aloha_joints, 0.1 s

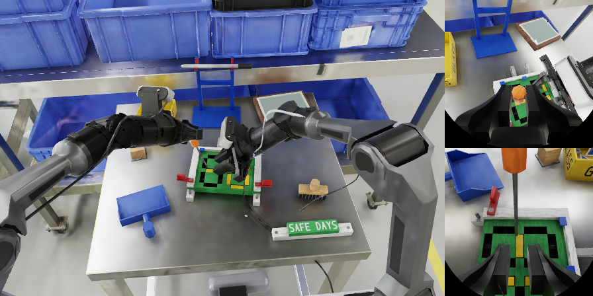R joints 23 111 -74 57 45 -96, 361 0 50, 11 69 -71, 99 -15 1, 19. L joints -27 84 -62 -27 22 15, 369 62 173, 60 -52 -61, -47 -84 26, 16. Camera -196 19 736, 67 -4 -75, -7 -100 -2
[-0.479, 1.470, -1.077, -0.478, 0.391, 0.270, 0.19, 0.399, 1.944, -1.285, 0.990, 0.786, -1.681, 0.23]

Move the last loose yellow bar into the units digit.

[-0.490, 1.480, -1.051, -0.488, 0.347, 0.290, 0.00, 0.401, 1.933, -1.285, 0.997, 0.774, -1.688, 0.24]
